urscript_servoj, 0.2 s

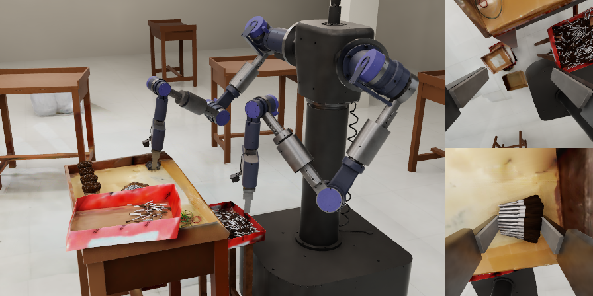R joints 134 -83 -90 -77 4 112 24, 568 -271 22, 16 -3 -99, -20 -98 0, 56. L joints 58 85 -61 -111 -25 131 -37, 390 276 70, 5 -2 -100, -34 -94 0, 89. Camera 978 1679 808, -32 -88 -34, -94 34 0
servoj([2.3355, -1.4510, -1.5716, -1.3424, 0.0636, 1.9523, 0.4267]) # right
rq_move(98) # right
servoj([1.0123, 1.4917, -1.0661, -1.9358, -0.4335, 2.2812, -0.6457]) # left
rq_move(2) # left

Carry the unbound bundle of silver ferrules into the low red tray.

servoj([2.3461, -1.4506, -1.5713, -1.3472, 0.0635, 1.9684, 0.4260]) # right
rq_move(126) # right
servoj([1.0148, 1.4992, -1.0602, -1.9320, -0.4282, 2.2822, -0.6557]) # left
rq_move(0) # left
